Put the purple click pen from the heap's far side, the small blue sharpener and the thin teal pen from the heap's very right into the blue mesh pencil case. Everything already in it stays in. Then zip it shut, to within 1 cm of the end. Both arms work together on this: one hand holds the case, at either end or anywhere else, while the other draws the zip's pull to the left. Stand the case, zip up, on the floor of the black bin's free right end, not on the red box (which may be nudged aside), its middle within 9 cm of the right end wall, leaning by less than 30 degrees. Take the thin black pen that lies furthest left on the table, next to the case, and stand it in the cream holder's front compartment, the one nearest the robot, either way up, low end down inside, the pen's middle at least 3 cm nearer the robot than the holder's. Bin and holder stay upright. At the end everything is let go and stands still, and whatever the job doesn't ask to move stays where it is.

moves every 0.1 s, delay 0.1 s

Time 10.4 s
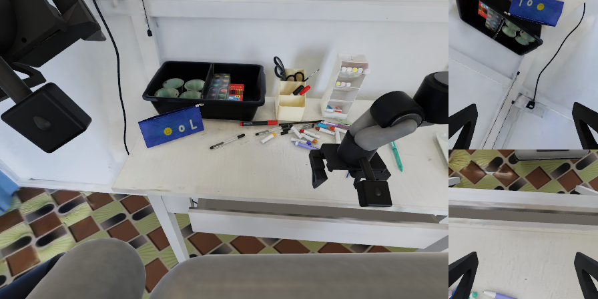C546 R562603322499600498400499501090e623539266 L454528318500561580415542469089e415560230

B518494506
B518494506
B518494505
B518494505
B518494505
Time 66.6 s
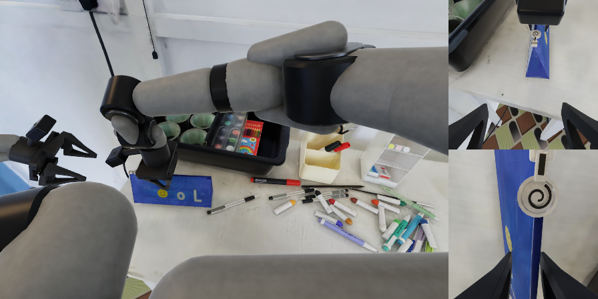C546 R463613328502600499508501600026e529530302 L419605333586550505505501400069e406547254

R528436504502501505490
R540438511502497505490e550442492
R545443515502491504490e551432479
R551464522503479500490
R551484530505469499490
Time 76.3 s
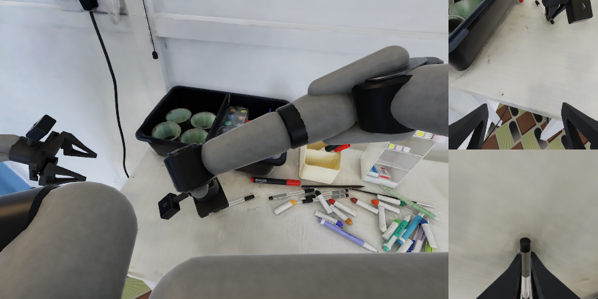C546 R494629319519598508466499594008e551539307 L419605333586550505506501400069e406547254

hold
hold
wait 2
R501484500
R501467500
R509449504502504506493
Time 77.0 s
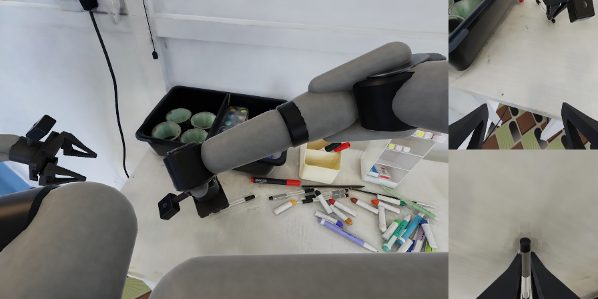C546 R494629318519598507466500594008e551538307 L419605333586550505506501400069e406547254

R521441512505509513493
R542449518507515519493
R552457521507518523493
R557463520506520525493e596499453
R556464517506519525493e586489439
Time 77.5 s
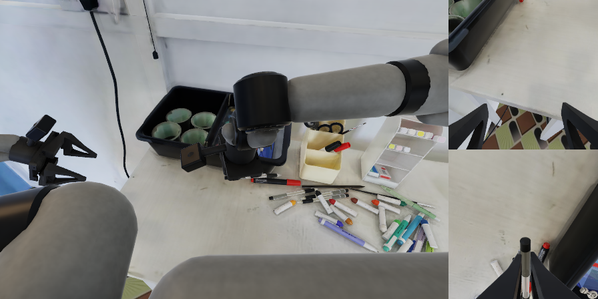C546 R507601324490598515486484598008e584531298 L419605333586550505506501400069e406547254

R556461522508520526493
R557464525508520526493
R559478526506520524493
R557484530506519523493e518464434
R548492530506516520493e505472457
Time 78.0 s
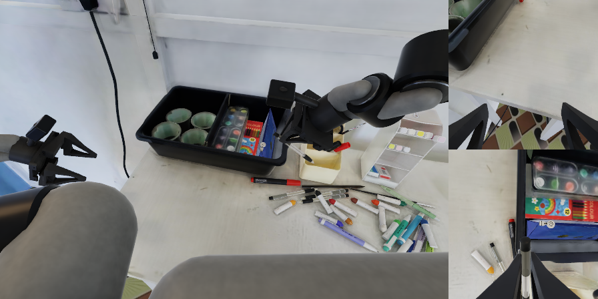C546 R530584334455583533523476594008e615523267 L419605333586550505506501400069e406547254

R542494532506514515493
R526495524505509511493
R515500514502506507493
R506499507501503503493
R503497504
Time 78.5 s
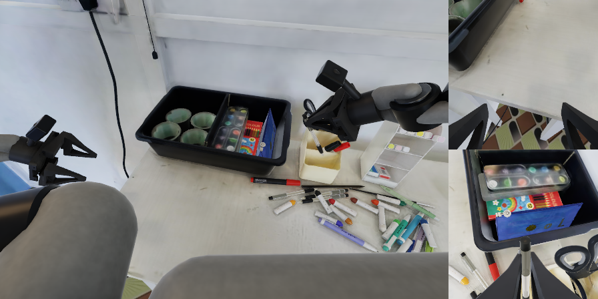C546 R546582347442566548548480585008e617517255 L419605333586550505506501400069e406547254

R500496502
R500496502
R500496502
R500496502
R500497501
hold
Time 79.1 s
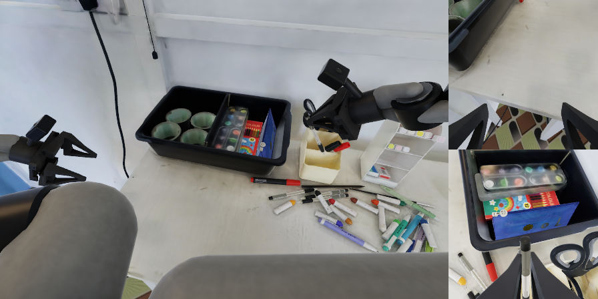C546 R547582347442566549549480585008e617517255 L419605333586550505506501400069e406547254

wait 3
R502514500500500498493
R505528500500501495493
R507538500499501493493
R506541499498501493493
R506535499499502494493
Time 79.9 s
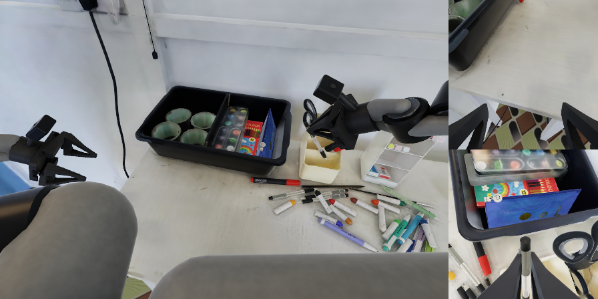C546 R549589348447568551549476584008e618520257 L419605333586550505506501400069e406547254

R504530499499502494493
R504525499499501494493
R503521499499501494493
R503519499499501494493e496504509
R502518499499501495493e496504509
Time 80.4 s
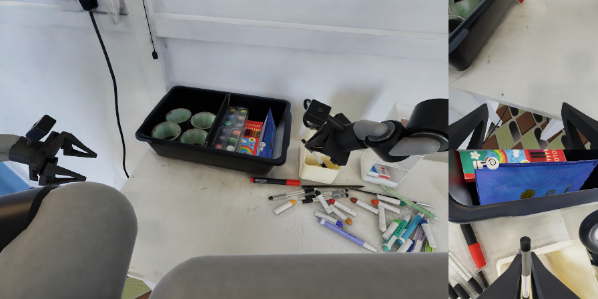C546 R552602348456573552549471582008e618527261 L419605333586550505506501400069e406547254

R500507502501500497493
R501502503
R502502501500500499517
R502501501500500499517
R502501501500500499513
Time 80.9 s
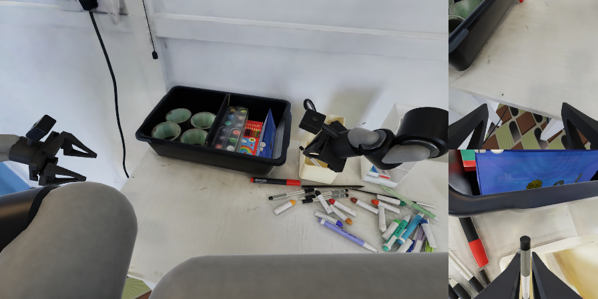C546 R552607347459575551549470582016e617528263 L419605333586550505506501400069e406547254

hold
hold
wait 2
R505490493
R510481486
R511473476500500500508
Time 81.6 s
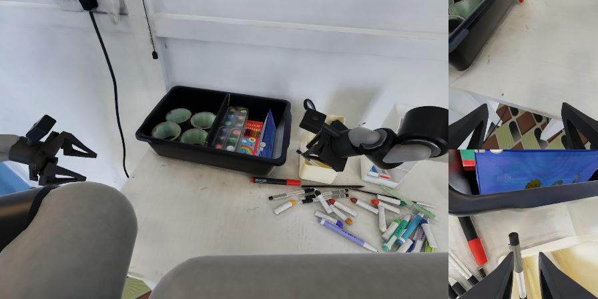C546 R552606346460575552548469582023e617526261 L419605333586550505506501400069e406547254

R511472470500501500508
R509473467499500501511
R509474468499500501508
R507480476500501500507
R504486483
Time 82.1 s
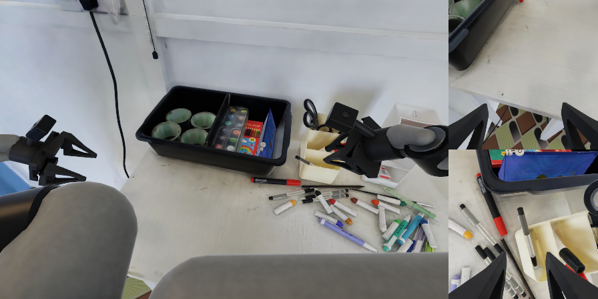C546 R558593332460576552548470582037e616512245 L419605333586550505506501400069e406547254

R501493492
R497496496
R498498498
R498498498
R497498498
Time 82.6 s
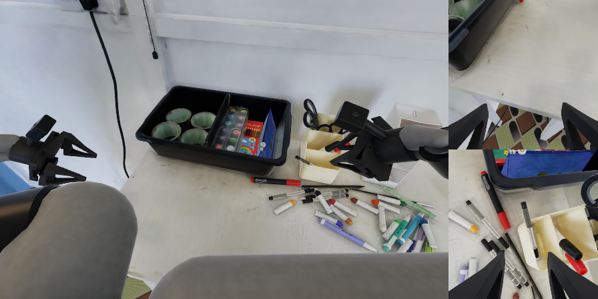C546 R559591330461576552549469582039e614509240 L419605333586550505506501400069e406547254

R497499498
R497499499
hold
hold
hold
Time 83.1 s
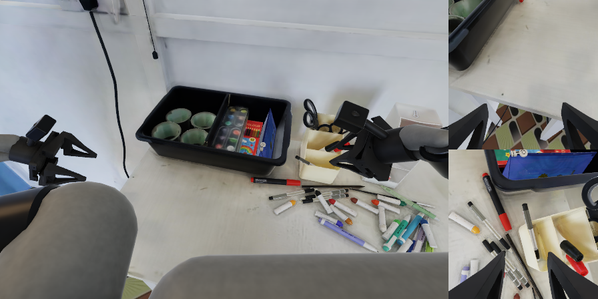C546 R558591329460576552548469582039e614508240 L419605333586550505506501400069e406547254

hold
hold
hold
hold
hold
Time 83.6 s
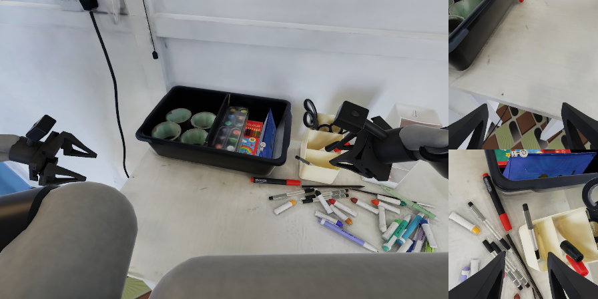C546 R558591329460576552548469582039e614508240 L419605333586550505506501400069e406547254

hold
hold
hold
hold
hold
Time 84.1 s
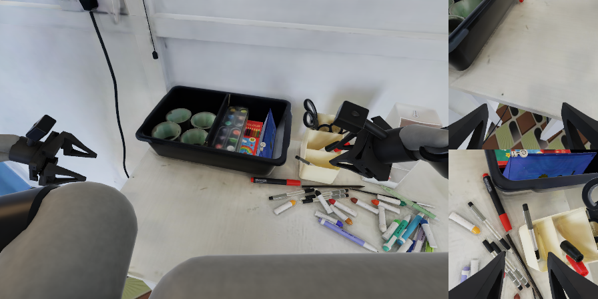C546 R558591329460576552548469582039e614508240 L419605333586550505506501400069e406547254

done
